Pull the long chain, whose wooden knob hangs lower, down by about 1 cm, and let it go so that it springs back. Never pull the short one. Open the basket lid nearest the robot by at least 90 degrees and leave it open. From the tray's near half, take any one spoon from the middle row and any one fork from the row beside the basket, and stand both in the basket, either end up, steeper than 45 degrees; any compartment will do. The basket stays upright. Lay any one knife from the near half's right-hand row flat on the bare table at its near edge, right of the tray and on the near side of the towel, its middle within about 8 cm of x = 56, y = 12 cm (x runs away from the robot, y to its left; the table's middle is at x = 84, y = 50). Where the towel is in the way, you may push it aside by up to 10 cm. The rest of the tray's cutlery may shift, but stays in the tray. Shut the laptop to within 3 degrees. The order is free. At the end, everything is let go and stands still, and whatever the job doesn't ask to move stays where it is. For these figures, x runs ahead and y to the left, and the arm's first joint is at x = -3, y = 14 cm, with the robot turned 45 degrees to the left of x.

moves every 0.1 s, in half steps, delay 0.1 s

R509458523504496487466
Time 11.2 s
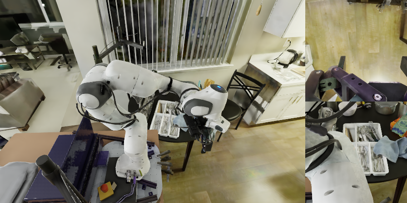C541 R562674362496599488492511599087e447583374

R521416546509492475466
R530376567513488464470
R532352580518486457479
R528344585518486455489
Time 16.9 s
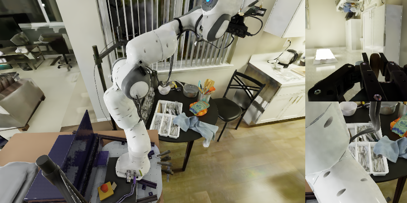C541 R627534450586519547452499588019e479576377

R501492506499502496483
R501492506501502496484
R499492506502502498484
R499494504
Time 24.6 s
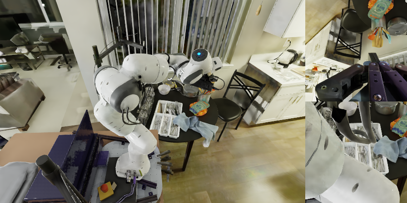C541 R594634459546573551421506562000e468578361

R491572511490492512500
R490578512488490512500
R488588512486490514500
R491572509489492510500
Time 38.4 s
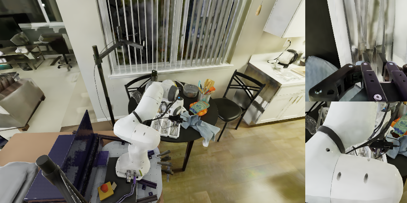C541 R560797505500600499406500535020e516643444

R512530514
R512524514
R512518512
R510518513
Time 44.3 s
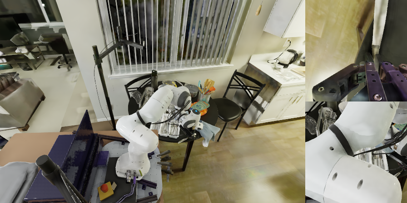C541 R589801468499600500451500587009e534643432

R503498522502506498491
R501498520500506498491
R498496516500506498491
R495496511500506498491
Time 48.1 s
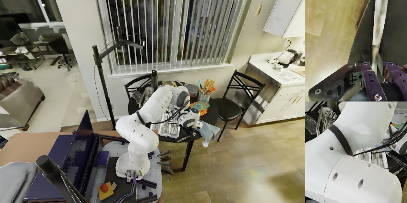C541 R589800472501600500453500588021e532642434

R473350508
R441374514504490512479
R416404518509480521479
R423444511509478521483
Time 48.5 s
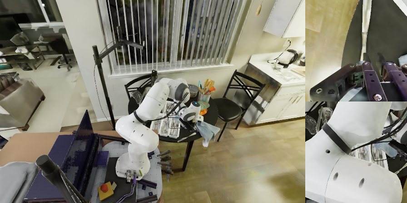C541 R587782475501600503453498588012e528628432

R419474513511476523492
R420490517514474524500
R415498526516474524500
R412496533518472526500
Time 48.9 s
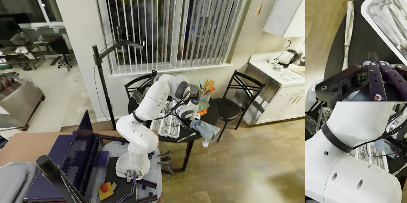C541 R575777478491599507445489583000e528621427

R411494539518472526500
R413492541518474526500
R413490543520474525500
R413490543520474525500
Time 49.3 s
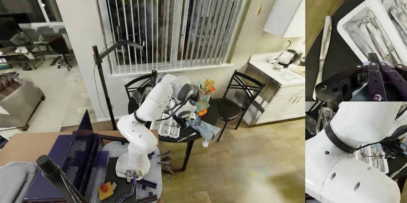C541 R561778483479597512437477574000e531620424

R417492540520474525500
R417494542520474525500
R415496544522474525500
R418500546522474525500
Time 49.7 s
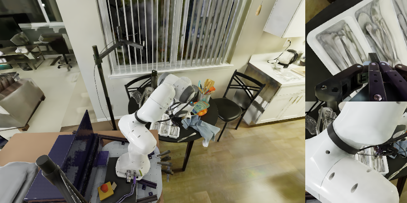C541 R547776488467593516432465564000e533620422

R418502548522474525500
R418504550522476525500
R422504551522476525500
R423502555524476527500
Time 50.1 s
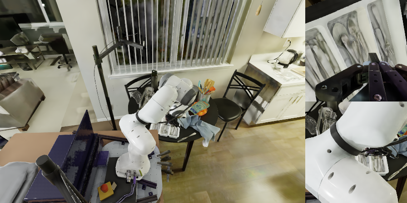C541 R533776492456588517429454552000e536622421

R424502559524476527500
R428502561524478527500
R428502563524478527500
R428502565524478527500
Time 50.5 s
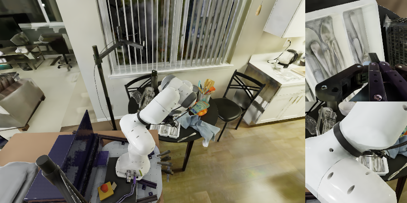C541 R519776497444581517429442540000e538626421

R434502562524480525500
R457502555521486519500
R469502549519488518500
R476502544517488518500
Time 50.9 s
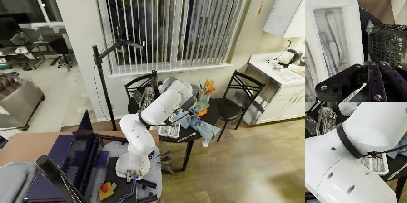C541 R507776502435574517431434529000e539632423

R480500541516490516500
R484500541516490514500
R487500536514492512500
R493500533514492512500
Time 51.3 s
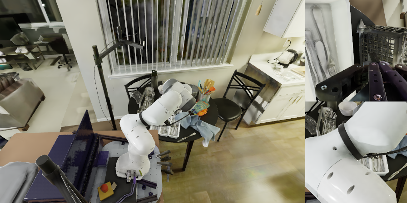C541 R502776504431570517433429523000e540635423

R497500533512494510500
R498500531512494510500
R498500531511494509500
R500500528511494509500
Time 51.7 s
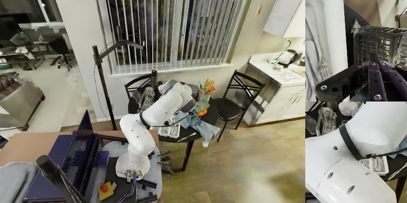C541 R498776506428568516435426520000e540637424

R504500526509494507500
R510502525509496507500
R513502522509496505500
R515502522509496505500
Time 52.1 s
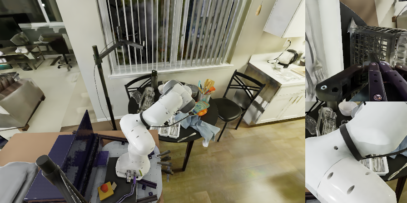C541 R497775507427566516436425518000e540638424

R515502520506496503500
R517500520506498503500
R515502518506498503500
R512502512
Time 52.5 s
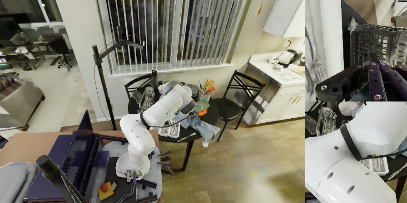C541 R498775508426565516437424516000e541640424

R507502507
hold
hold
R496498499
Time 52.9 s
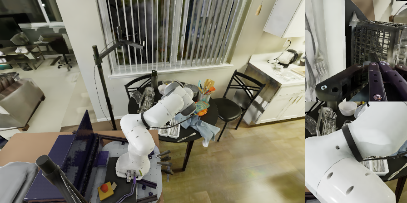C541 R499776510425564518438423514000e542642423

R496496499
R497498496
R499498496
R499500494
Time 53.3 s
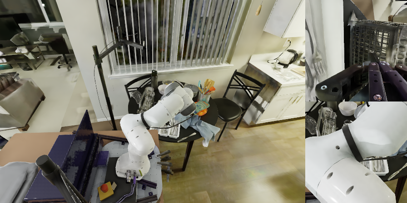C541 R499776510425564518438423514000e542642423

R499500494
R499500494
R499500494
R501500496
R501500496
R502498498
R504498497
R504498497
R504500497
hold
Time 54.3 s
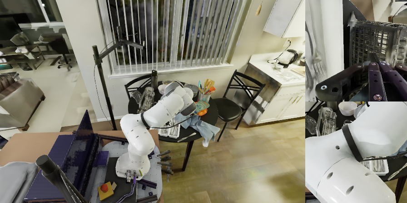C541 R498776510425564518438423514000e542642423

hold
hold
hold
hold
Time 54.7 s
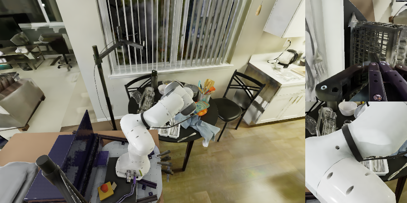C541 R499776509425564517438423514000e542641423

hold
R481504507
R461506512
R451506513
R448504515
R458500516
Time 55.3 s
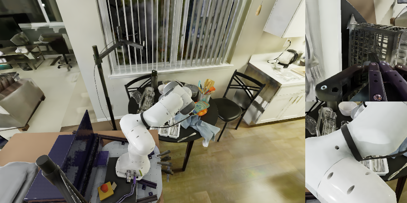C541 R495777509426565516436424513000e540641425

R468498517501504504500
R478496515501506504500
R482494515501506506500
R486490514501506506500
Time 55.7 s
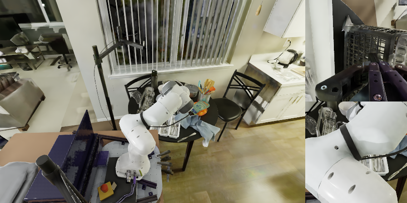C541 R490777510426566515435425513000e539641427

R486488514501506506500
R488482514503506506500
R488476514503506506500
R490464512501506504500
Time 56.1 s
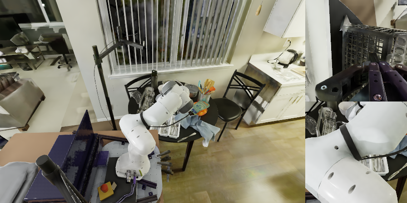C541 R489777510426566515435425513000e539641427

R491454509501506504500
R491440509501506504500
R491430507501506506500
R479418509501508508500
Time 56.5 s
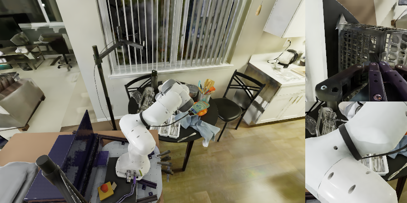C541 R489773511427567514435425513000e538638427

R467410509501506508500
R447410511501506508500
R435412513501506506500
R423426515501506506500
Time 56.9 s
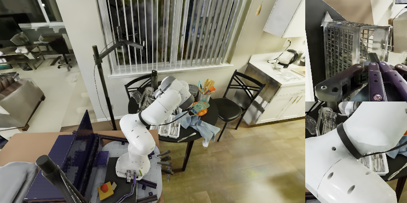C541 R485762513426566515435425513000e536631425

R415442516501506504500
R414466518501506504500
R412484520
R434492519501504504500
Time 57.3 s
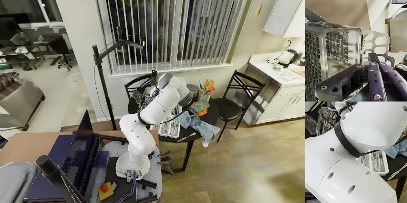C541 R473755514426566516436424513000e533626426

R458494518501504504500
R510488511501506506500
R553482503501508506500
R582478496501508506500
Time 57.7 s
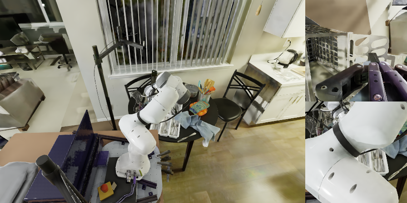C541 R467755515427566515435425513000e531626428

R600478490501506506500
R603478486503502508500
R601480486503498508500
R598492490499494496524
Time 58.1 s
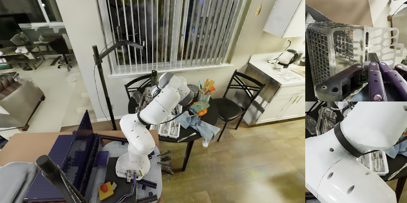C541 R481754513427566517436425517000e534624423

R598504496494492485524
R571504502494492485521
R564514507489490477512
R564526511484490470500
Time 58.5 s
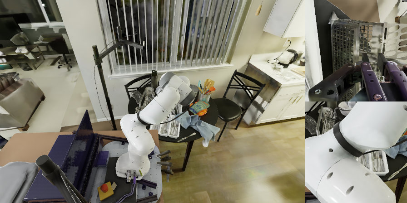C541 R495756511432572515430430516022e534622422

R552524511484492476500
R558530512484492472500
R566536511482492470500
R560532508484492476500
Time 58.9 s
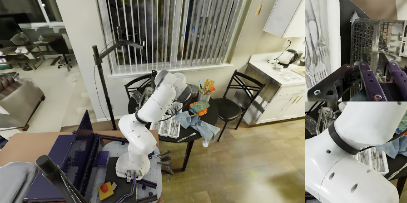C541 R504760512444582507420443518024e529620426

R564538507482492474500
R570544508482492470500
R559540506483494476500
R562546507482494474500
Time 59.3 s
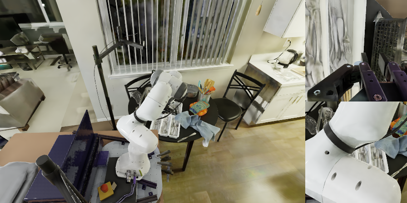C541 R514765512458591500411459518024e523621431

R568554507480492471500
R557552506483494476500
R557560506483494476500
R555562506483494476500
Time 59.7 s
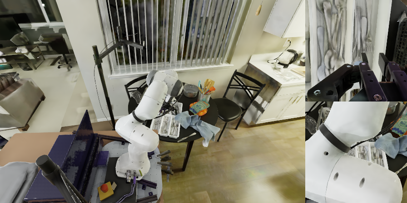C541 R523767513471596493405473518024e518622435

R557564504483494476500
R541554504486496484500
R535552503486498488500
R533548501486498490500
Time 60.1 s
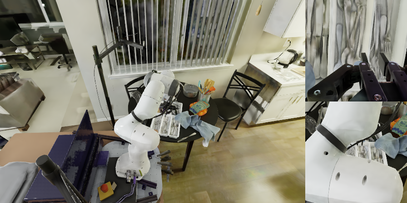C541 R531772514485598487402487516024e514627440

R532546499486498488500
R528546498488498490500
R524544497489498491500
R520544495489498493500
